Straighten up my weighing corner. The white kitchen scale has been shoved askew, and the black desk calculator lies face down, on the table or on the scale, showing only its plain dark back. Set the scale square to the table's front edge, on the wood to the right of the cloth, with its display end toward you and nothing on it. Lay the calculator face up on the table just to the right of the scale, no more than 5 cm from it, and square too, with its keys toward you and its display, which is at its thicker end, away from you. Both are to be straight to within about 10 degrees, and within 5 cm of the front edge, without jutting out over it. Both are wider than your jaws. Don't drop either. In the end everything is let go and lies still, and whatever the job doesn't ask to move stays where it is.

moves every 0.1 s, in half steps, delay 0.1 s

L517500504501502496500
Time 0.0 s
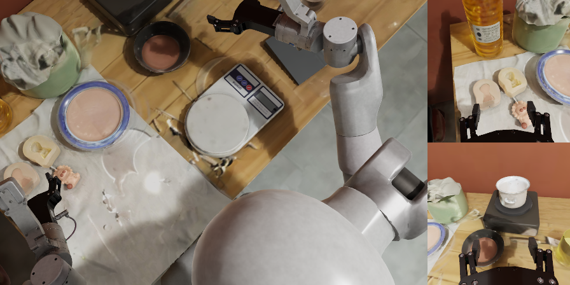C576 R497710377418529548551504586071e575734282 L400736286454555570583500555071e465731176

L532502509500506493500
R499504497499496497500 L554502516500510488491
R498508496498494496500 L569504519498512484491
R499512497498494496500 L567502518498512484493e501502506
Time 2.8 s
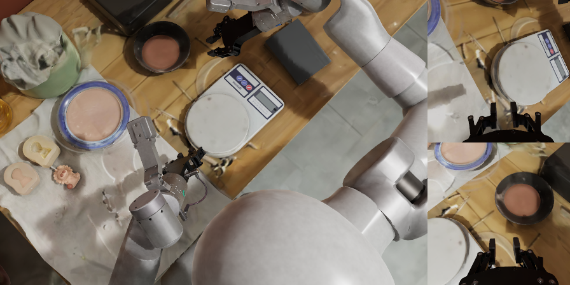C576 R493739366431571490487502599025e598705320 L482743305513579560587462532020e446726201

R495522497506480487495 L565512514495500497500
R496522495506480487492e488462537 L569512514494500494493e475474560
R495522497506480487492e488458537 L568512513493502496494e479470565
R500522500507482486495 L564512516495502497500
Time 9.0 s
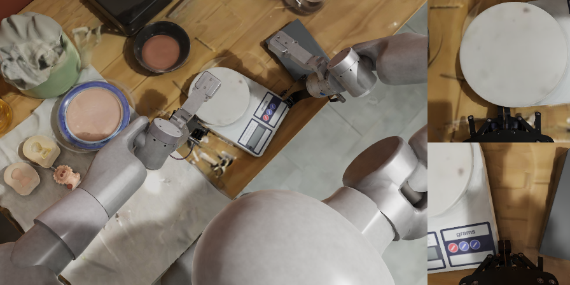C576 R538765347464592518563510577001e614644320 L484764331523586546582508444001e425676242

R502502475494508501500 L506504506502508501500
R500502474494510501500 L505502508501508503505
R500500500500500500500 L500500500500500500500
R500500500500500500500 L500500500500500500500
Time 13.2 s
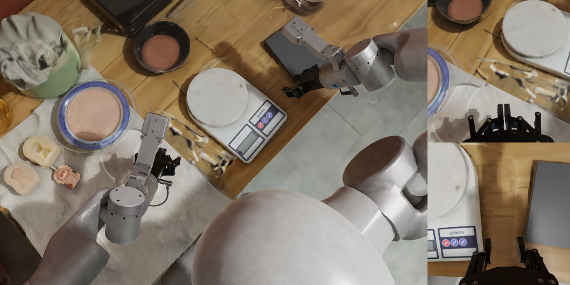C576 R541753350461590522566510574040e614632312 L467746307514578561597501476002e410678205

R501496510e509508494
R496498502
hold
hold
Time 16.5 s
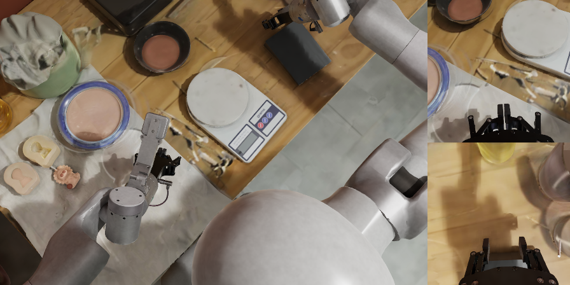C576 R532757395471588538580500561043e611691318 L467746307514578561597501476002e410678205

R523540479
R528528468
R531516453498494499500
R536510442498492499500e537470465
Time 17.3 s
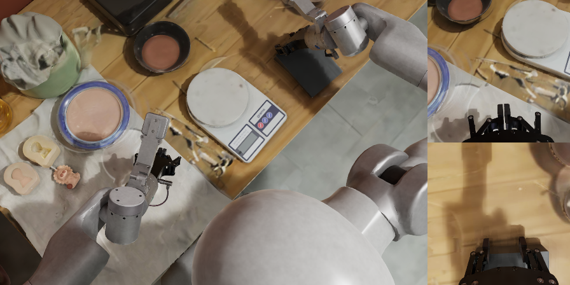C576 R541762381469588536575499566043e621684308 L467746307514578561597501476002e410678205

R540508443497494501500
R538506446497494498500
R527494463498494499500
R517482478501494498500
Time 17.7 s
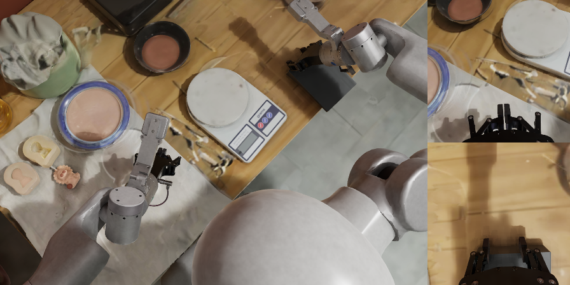C576 R547762371467588534571500570043e627683296 L467746307514578561597501476002e410678205

R509464489511490502500e516474472
R506452494517486504500e518470462
R518462483522480503500
R525470476525476502500
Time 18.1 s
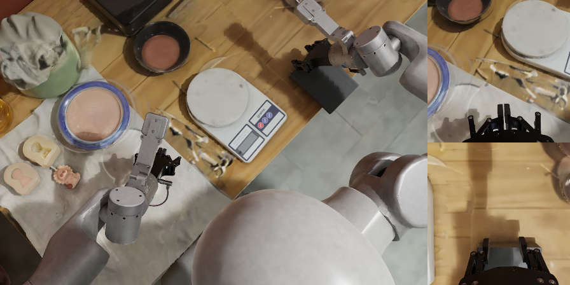C576 R549754369462584539565494576043e630679289 L467746307514578561597501476002e410678205

R539488463524476499500
R542496461527476499500e506488399
R545502457527478499500e499500392
R540496461528480501500
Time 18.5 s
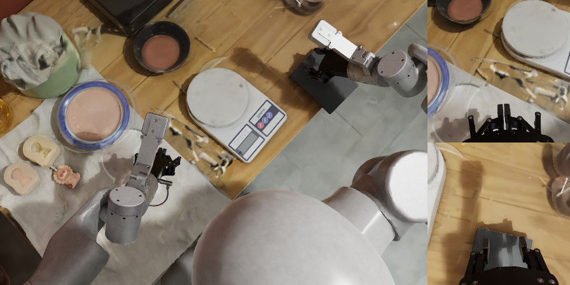C576 R555750363453574548549477584043e632674272 L467746307514578561597501476002e410678205

R540498461527480499500
R543500459528480497500e481498409
R545502460529482495500e471516405
R542498468531486496500
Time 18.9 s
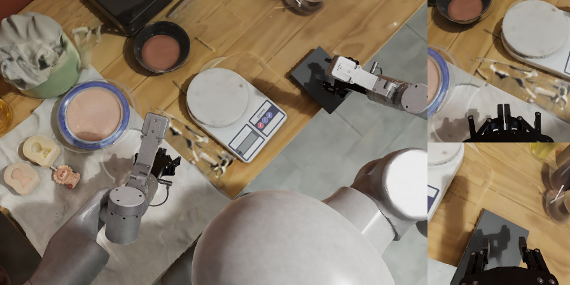C576 R561749356445564554533457584043e630672255 L467746307514578561597501476002e410678205

R538500467531484496500
R539506466532484495500e462528430
R538512467530486494496e453550429
R535510475534488496500
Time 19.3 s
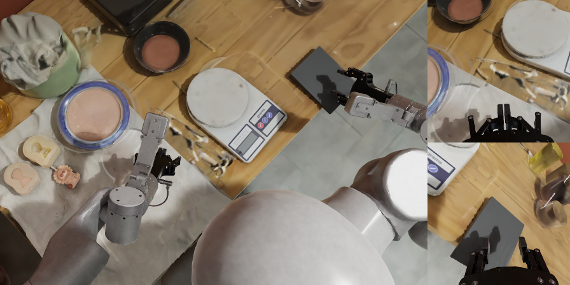C576 R568749349439552560520437575043e624675241 L467746307514578561597501476002e410678205

R533512476535488494500
R533514471533488493500e457548460
R532514473535488494500e454552465
R534512477537492495500
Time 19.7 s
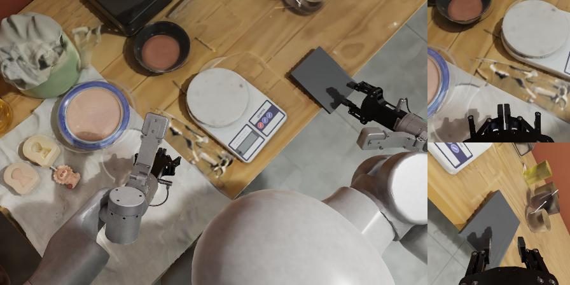C576 R574751343435540564508419558040e616684232 L467746307514578561597501476002e410678205

R533512476535492494500
R533510476535494494500e467540488
R530514479536494492500e477534499
R526520474534492491500
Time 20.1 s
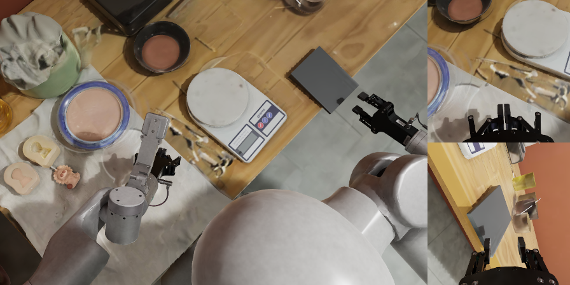C576 R581753338432526568499406535040e608694228 L467746307514578561597501476002e410678205

R515512488521498497500
R507516497514500500500e520496518
R503522499516498498500e535486527
R503532492510496495500
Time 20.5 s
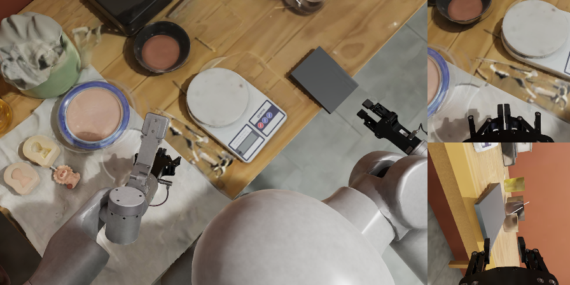C576 R584756335431516571496402518040e607697230 L467746307514578561597501476002e410678205

R502524497510498495500
R500514500508498498500e517498518
R499512502e520492520
R500514500503498499500
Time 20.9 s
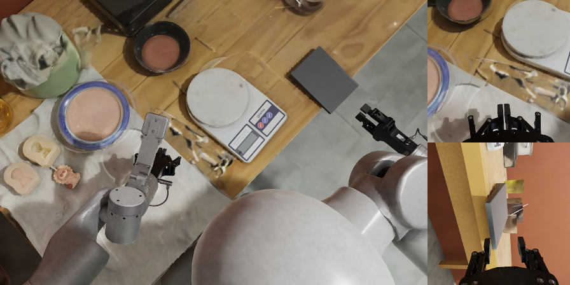C576 R584760335430512571494401511040e610697234 L467746307514578561597501476002e410678205

R499514502504500498500
R498514503506500499500
R496512502e511502517
R498508503e513496513
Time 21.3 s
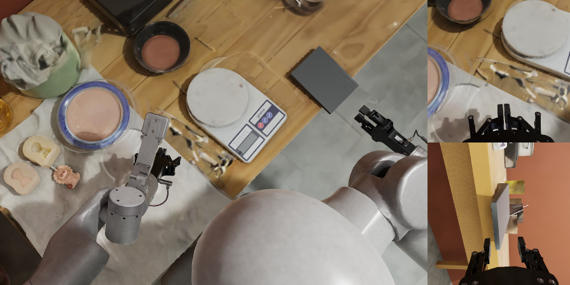C576 R584762335431510571493401508040e612698236 L467746307514578561597501476002e410678205

hold
hold
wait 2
R497504505
R492506512
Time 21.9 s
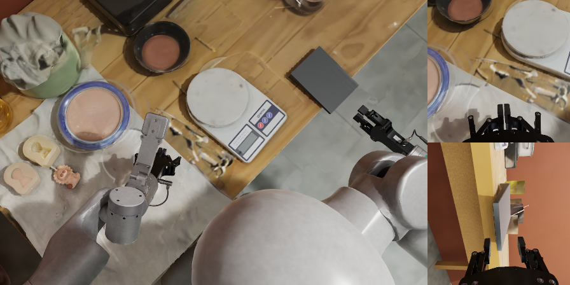C576 R584763335430511571493401508040e613698238 L467746307514578561597501476002e410678205

R482510527
R476512540
R481506528e507510522
R482504524503498499494e508506520
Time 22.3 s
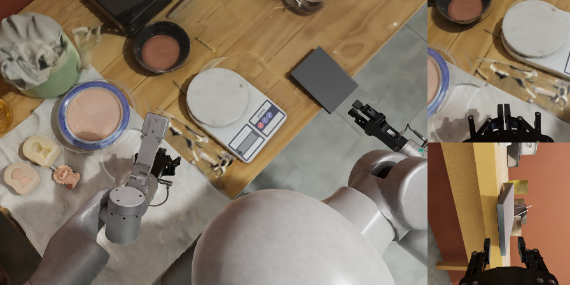C576 R581765340431511571493401508040e613700240 L467746307514578561597501476002e410678205

R480508520501498498494
R480504523
R482500520
R485500516
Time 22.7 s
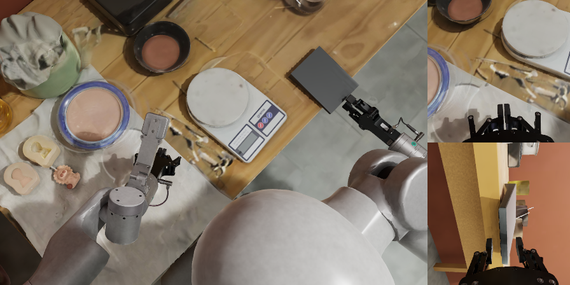C576 R578767344430511571492401508034e613702243 L467746307514578561597501476002e410678205

R484500513
R485500512
R488498511
R489498510
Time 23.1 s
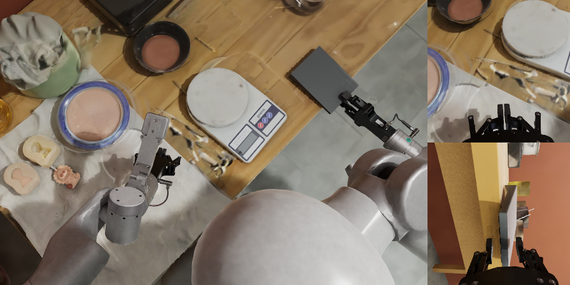C576 R575767346430511571492401508034e613703244 L467746307514578561597501476002e410678205

R489498510
R492500509e506500509
R494498506500500500465e507498507
R497500501500498500465
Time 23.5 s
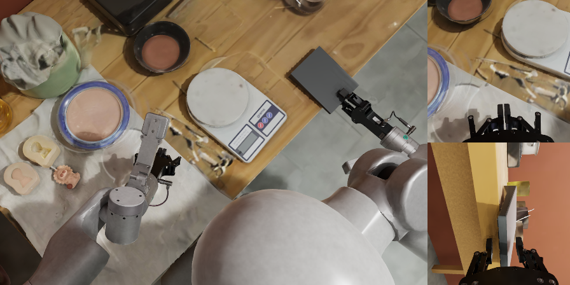C576 R574767348430510571493401507028e613704244 L467746307514578561597501476002e410678205

R498500499500500500478
R500502500500500500487
R500502500500500500487
R500502500500500500487
hold
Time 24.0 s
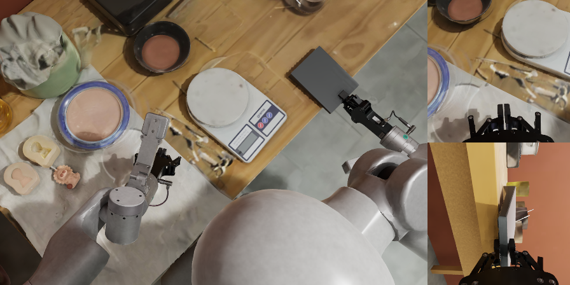C576 R574766348430510571493400507013e613704245 L467746307514578561597501476002e410678205

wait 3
R501490498
R503480499
R504456501497500501490
R506438502
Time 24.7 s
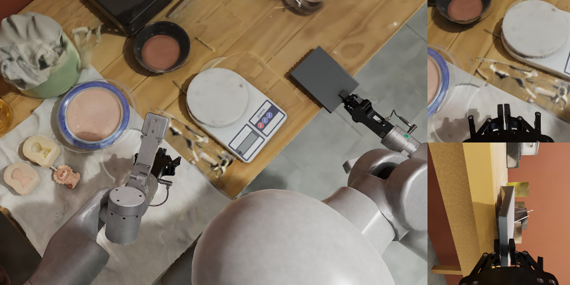C576 R574764348430511571493401508012e614702244 L467746307514578561597501476002e410678205

R496436499491500506490
R483438501483502511490
R468442501478504512490e516450479
R460446500472504513490e518446483
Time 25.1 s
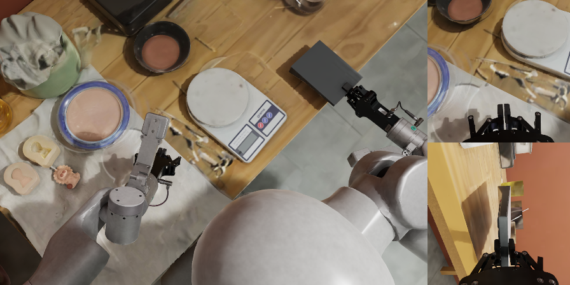C576 R572754349431515571497402518012e616695239 L467746307514578561597501476002e410678205

R453452495470504514490
R453450498470504514490
R455450499470506514490
R455450499471506515490
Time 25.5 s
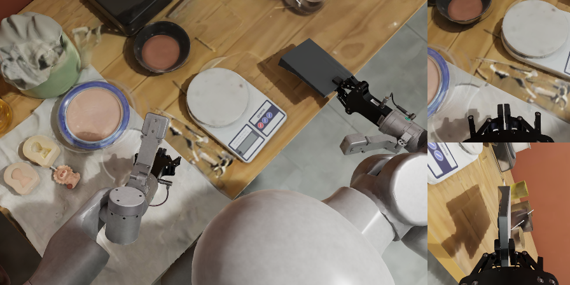C576 R564745349432525569508409541012e618686237 L467746307514578561597501476002e410678205

R454454497471506515490e497478486
R456456498472508513490e490490482
R469460504483508511490
R477470502488504507490
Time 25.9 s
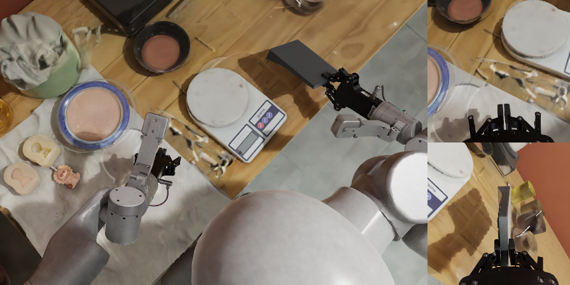C576 R555738348433533567518421558012e619681235 L467746307514578561597501476002e410678205

R489484502466516530490e492508490
R493488503447528556490e487514487
R498490506440536566490
R499494502438534565490
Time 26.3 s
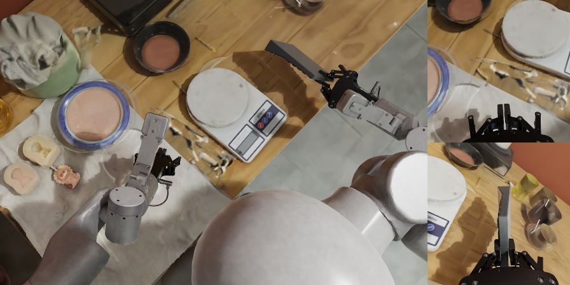C576 R554736349433535566546450573012e618681233 L467746307514578561597501476002e410678205

R496496499437532564490
R497496501437532564490e484516487
R499494502437534564490e479522484
R499490504438536565490
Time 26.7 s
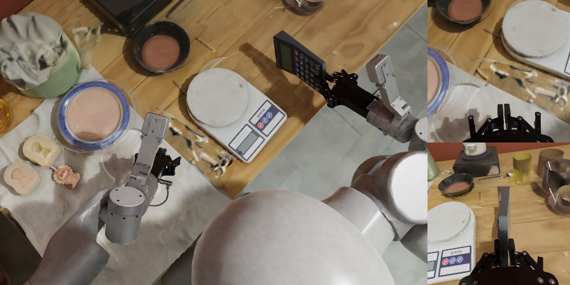C576 R554736348433535566573515567012e617683232 L467746307514578561597501476002e410678205

R498492503438534565490
R498494503437534564490
R498494503437534564490
R498494503438532565490
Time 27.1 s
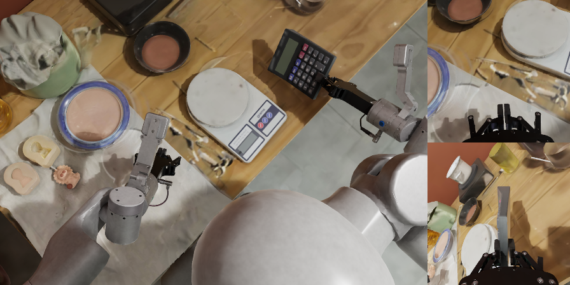C576 R554736348434535566564573526012e613687230 L467746307514578561597501476002e410678205

R498494503438532565490e497504501
R501496503438534562490e508490505
R498502496464518534490
R498500496490502508490
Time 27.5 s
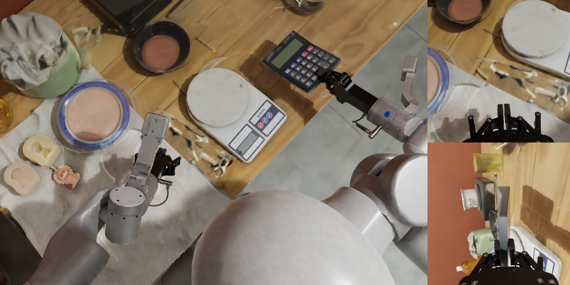C576 R554735349434534567526594478012e612689229 L467746307514578561597501476002e410678205

R498496499
hold
hold
hold
